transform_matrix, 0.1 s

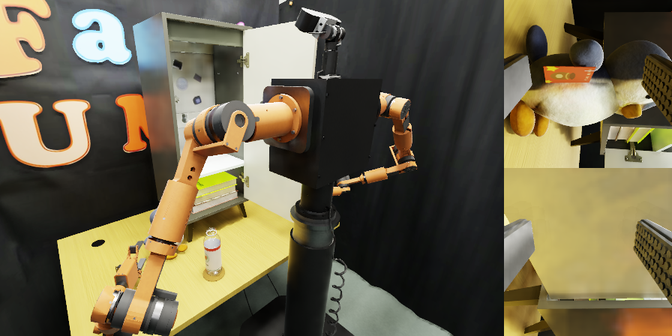R 290 -174 202, 44 90 0, 0 0 100, 65. L 468 456 98, 82 -57 -7, 5 -5 100, 71. Camera -426 632 739, 72 -60 -34, -64 -77 0
right matrix: -0.897 0.002 0.441 0.290 0.441 -0.003 0.897 -0.174 0.003 1.000 0.002 0.202; gripper: 0.065
left matrix: 0.567 0.053 0.822 0.468 0.824 -0.046 -0.565 0.456 0.008 0.998 -0.070 0.098; gripper: 0.071

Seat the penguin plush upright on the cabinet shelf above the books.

right matrix: -0.898 0.001 0.441 0.290 0.441 -0.004 0.898 -0.174 0.003 1.000 0.003 0.202; gripper: 0.066
left matrix: 0.568 0.046 0.822 0.476 0.823 -0.047 -0.567 0.449 0.012 0.998 -0.064 0.096; gripper: 0.073
